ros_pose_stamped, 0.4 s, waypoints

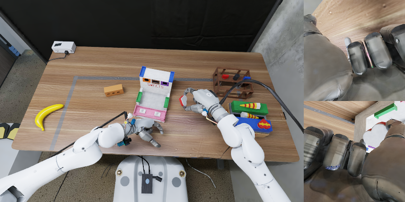R 519 -166 154, 24 31 -92, -97 12 -22, 52, tips -68 -135 231, -66 -199 232, -28 -145 132, -7 -147 129, 13 -153 122. L 348 -33 90, -48 -44 -75, 87 -18 -45, 67, tips -75 130 220, -77 211 219, -33 152 123, -12 153 120, 8 159 113. Camera 157 1 848, 46 0 -89, 1 -100 0
right_pose: {position: {x: 0.5192, y: -0.1656, z: 0.1544}, orientation: {x: -0.664, y: 0.721, z: 0.032, w: 0.198}}
right_gripper: {position: 0.0519}
right_thumb: {thumb_x: -0.0681, thumb_y: -0.1349, thumb_z: 0.2310}
right_index: {index_x: -0.0661, index_y: -0.1993, index_z: 0.2318}
right_middle: {middle_x: -0.0282, middle_y: -0.1452, middle_z: 0.1318}
right_ring: {ring_x: -0.0072, ring_y: -0.1468, ring_z: 0.1291}
right_little: {little_x: 0.0126, little_y: -0.1529, little_z: 0.1221}
left_pose: {position: {x: 0.3485, y: -0.0330, z: 0.0904}, orientation: {x: -0.684, y: -0.640, z: 0.350, w: 0.004}}
left_gripper: {position: 0.0674}
left_thumb: {thumb_x: -0.0747, thumb_y: 0.1301, thumb_z: 0.2196}
left_index: {index_x: -0.0770, index_y: 0.2108, index_z: 0.2195}
left_middle: {middle_x: -0.0326, middle_y: 0.1518, middle_z: 0.1225}
left_ring: {ring_x: -0.0116, ring_y: 0.1532, ring_z: 0.1202}
left_little: {little_x: 0.0083, little_y: 0.1595, little_z: 0.1132}

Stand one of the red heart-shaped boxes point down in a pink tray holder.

right_pose: {position: {x: 0.5283, y: -0.0534, z: 0.2263}, orientation: {x: -0.646, y: 0.627, z: 0.130, w: 0.416}}
right_gripper: {position: 0.0379}
left_pose: {position: {x: 0.3064, y: -0.0661, z: 0.1122}, orientation: {x: -0.562, y: -0.598, z: 0.572, w: 0.007}}
left_gripper: {position: 0.0596}
left_thumb: {thumb_x: -0.0736, thumb_y: 0.1330, thumb_z: 0.2197}
left_index: {index_x: -0.0765, index_y: 0.2095, index_z: 0.2197}
